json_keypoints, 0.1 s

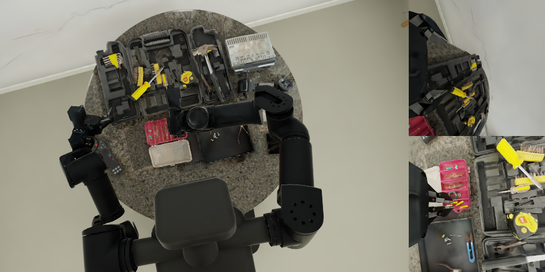R 331 30 88, 1 1 -100, -7 -100 -1, 8. L 460 324 144, 77 -24 -59, -28 -96 2, 107. Camera 194 -41 1270, 7 -2 -100, -18 -98 0
{"right": {"points": [329.6, 29.4, 208.3, 331.6, 44.5, 88.4, 329.7, 16.4, 88.2]}, "left": {"points": [367.5, 352.6, 214.8, 442.6, 263.5, 145.4, 478.1, 385.0, 143.2]}}

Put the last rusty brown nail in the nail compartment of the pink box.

{"right": {"points": [321.9, -6.5, 205.3, 323.7, 8.1, 85.4, 321.5, -19.8, 85.2]}}
